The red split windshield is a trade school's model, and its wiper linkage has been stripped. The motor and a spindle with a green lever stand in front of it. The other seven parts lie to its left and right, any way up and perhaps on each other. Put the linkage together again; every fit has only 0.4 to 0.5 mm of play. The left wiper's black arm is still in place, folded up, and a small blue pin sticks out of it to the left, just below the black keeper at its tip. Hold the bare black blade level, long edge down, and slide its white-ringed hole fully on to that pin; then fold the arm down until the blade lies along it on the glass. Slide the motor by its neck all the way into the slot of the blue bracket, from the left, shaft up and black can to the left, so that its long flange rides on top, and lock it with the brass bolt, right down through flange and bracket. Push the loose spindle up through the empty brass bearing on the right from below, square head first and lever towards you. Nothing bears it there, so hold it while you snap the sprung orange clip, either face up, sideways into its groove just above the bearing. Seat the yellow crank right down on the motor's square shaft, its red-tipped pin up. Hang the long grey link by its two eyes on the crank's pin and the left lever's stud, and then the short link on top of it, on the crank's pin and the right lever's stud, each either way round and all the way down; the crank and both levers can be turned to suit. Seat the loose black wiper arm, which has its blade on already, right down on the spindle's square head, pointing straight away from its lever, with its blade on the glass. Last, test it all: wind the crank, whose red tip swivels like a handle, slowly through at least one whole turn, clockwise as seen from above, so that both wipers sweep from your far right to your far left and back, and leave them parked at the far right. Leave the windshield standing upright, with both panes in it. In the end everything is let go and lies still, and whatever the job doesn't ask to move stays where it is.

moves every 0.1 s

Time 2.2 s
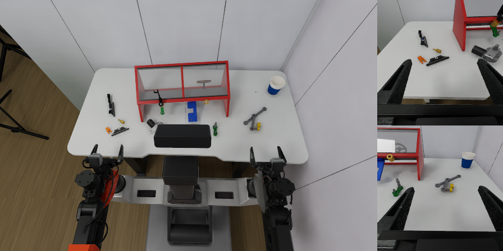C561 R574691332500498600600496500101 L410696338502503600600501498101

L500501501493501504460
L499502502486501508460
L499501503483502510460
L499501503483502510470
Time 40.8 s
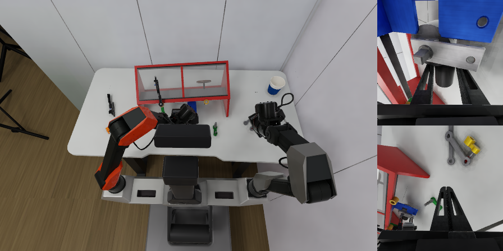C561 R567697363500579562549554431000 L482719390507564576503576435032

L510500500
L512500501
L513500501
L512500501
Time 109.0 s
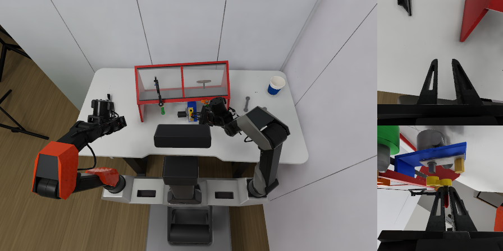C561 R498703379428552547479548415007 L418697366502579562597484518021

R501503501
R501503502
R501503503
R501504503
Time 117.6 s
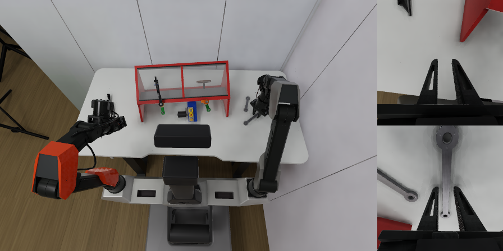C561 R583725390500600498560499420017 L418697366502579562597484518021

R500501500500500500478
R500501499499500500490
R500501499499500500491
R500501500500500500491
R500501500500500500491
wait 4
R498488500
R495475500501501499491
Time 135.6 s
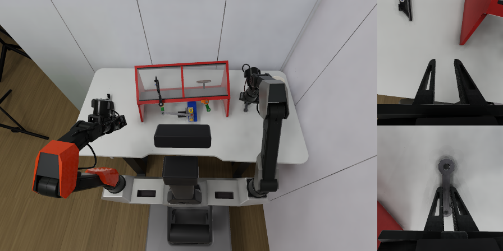C561 R575725409508597522596498473010 L417697369499577564598487517032

R497474501502501500491 L487514528501498508509
R493469497505506500491 L486516528500499508500
R489467489505511501491 L483515529502499509500
R486468486505510501491 L484515526502498508500
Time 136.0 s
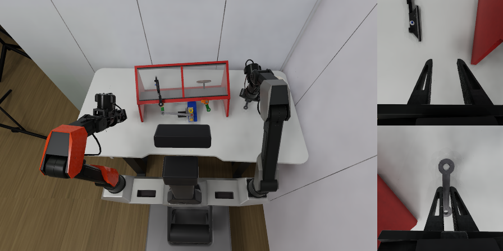C561 R573715406510597524592500462010 L412702381490574567598498518037

R486471485504510501491 L483517524501498509500
R486473483504512502491 L481518525501498510500
R487475484504510501491 L482519522500498509500
R484476484505510501491 L480521521500498509500
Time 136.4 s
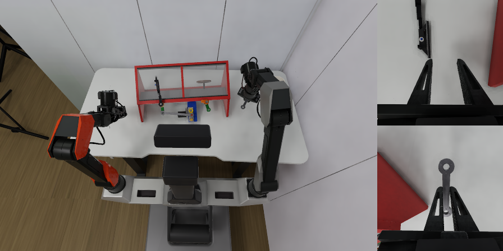C561 R568706400512596526584504446010 L405708391479569569598510519037

R481477483506511502491 L478521521500498510500
R481479484505509502491 L479521518499497509500
R477481485506509502491 L478522516499497509500
R472483487508510502491 L475523517500497511500
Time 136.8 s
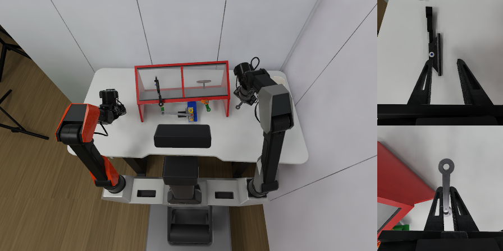C561 R560700394515594530574510433010 L397715399468564569595523522037

R472485487507508502491 L476524513499497510500
R469486488507507503491 L487516506498498504500
R466488489509508504491 L495506501
R464490488509507504491 L499499500
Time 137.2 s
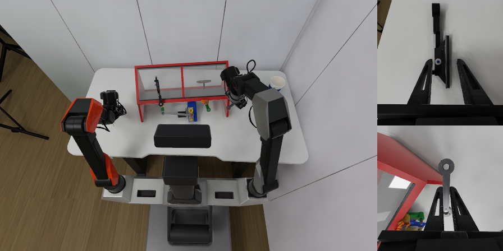C561 R549697390516592536563519425010 L393720402462564567593530524037

R464490487509507505491
R464489486509507506491
R467489486508506506491
R467489484509506507491
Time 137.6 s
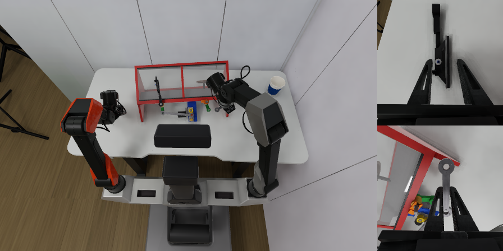C561 R536694385515589544551531420010 L393720402462563568593529524037

R467489482509507508491
R470490483508505507491
R468494486507506505491
R465498487507508505491
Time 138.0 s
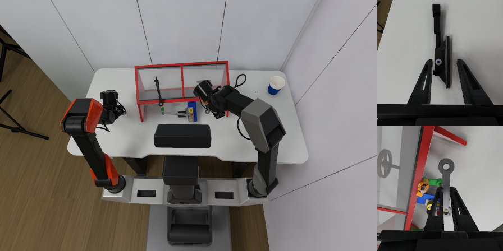C561 R526692381514585551540542418010 L393720402462563568593529524037

R463500488506506504491
R469505493504505501491
R475507499503504499491
R479508501503503498491
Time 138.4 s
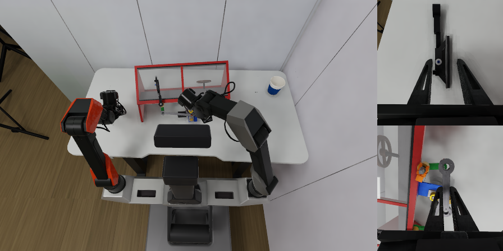C561 R514695378519582554531547417010 L393720402462563568593529524037

R482506501502502499491
R485504500502502500491
R488502501502502500491
R491500500
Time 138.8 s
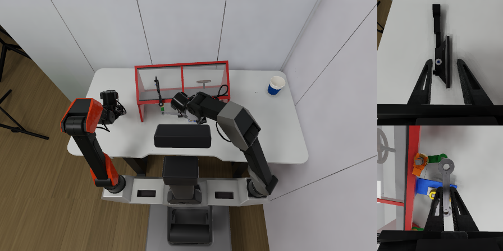C561 R510698379522581554529547417010 L393720402462563568593529524037

R495501502
R497501503
R498502504
R499504504
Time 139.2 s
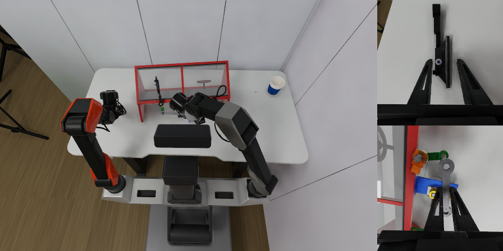C561 R509700379522581554529548417011 L393720402462563568593529524037

R499503503
R500500502
R500497501
R500497501
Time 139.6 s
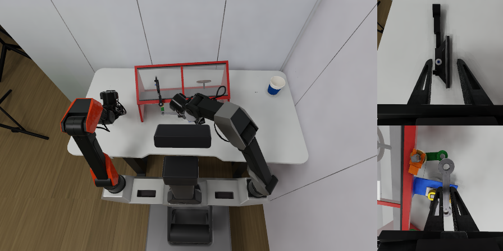C561 R509701379522581554529547417011 L393720402462563568593529524037

R499497501
R499497501
R499497501
R500497501
R500498501
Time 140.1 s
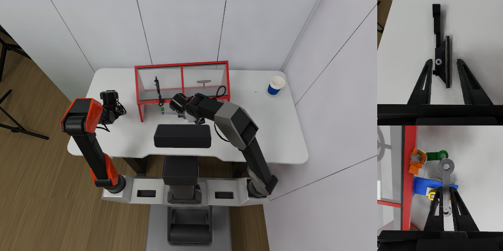C561 R509701380522581554529548417011 L393720402462563568593529524037

hold
hold
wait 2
R500501501
hold
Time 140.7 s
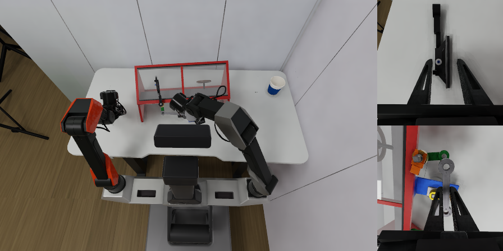C561 R509700380521581555529548417011 L393720402462563568593529524037

R500501502
R500502502
R500503503
R500504503
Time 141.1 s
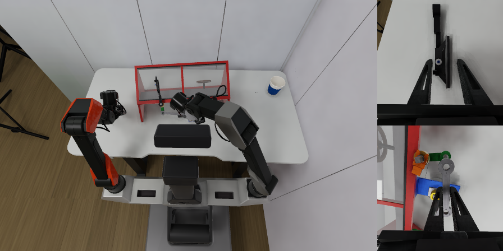C561 R509700381521581555529549418011 L393720402462563568593529524037

R500506503
R501507503
R503506503500500500491
R506505504
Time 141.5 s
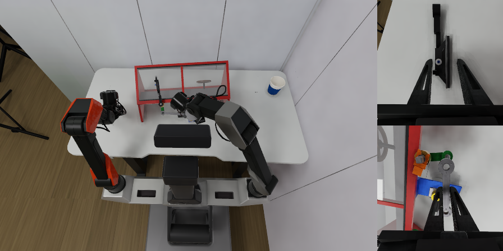C561 R509701382520581556529550418011 L393720402462563568593529524037

R508505505
R509504504
R507505503
R505505502
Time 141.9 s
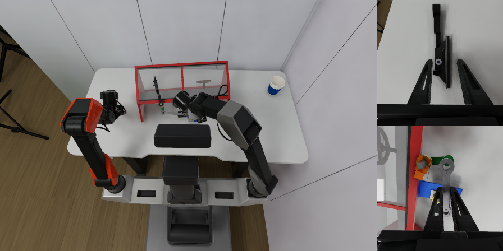C561 R510701382519580556529550418011 L393720402462563568593529524037

R503506502
R503506502
R503506502
R503506501
R503505501
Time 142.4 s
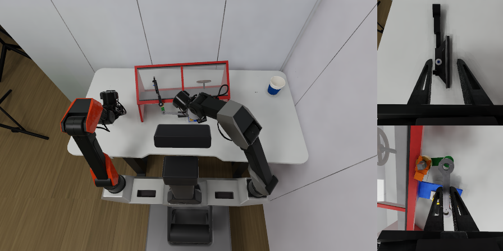C561 R510701383519580556529550418011 L393720402462563568593529524037

R503504500
R502503500
R501502499
hold
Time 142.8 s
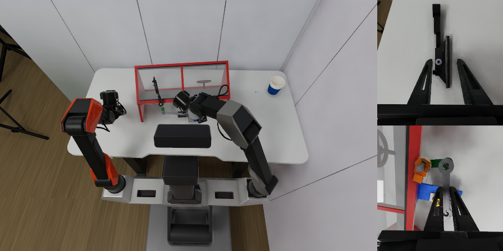C561 R511702383520580556529550418011 L393720402462563568593529524037

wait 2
R499502499501502497491
R499503499501504494491
R497504499501504492490
R497504498501503492490
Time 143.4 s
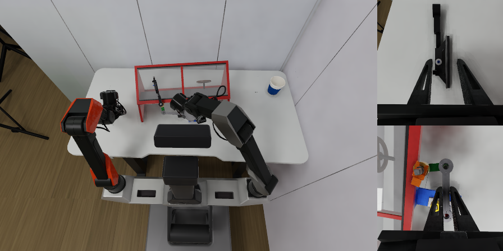C561 R512703383531577556528549417011 L393720402462563568593529524037

R496504500501501495490
R496505502
R497506503
R498508503
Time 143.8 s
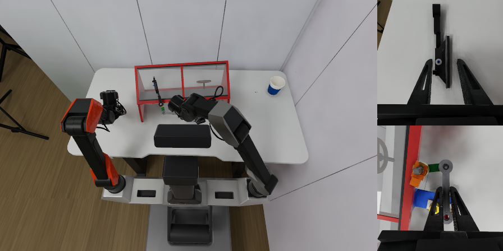C561 R512703383534575556529548417011 L393720402462563568593529524037

R498509503
R497511504
R497514506
R497516507
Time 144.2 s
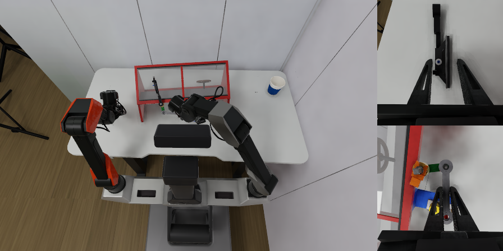C561 R512704384534575557530549418011 L393720402462563568593529524037

R497515506
R497514504
R497514504497501501491
R497515504497501501491
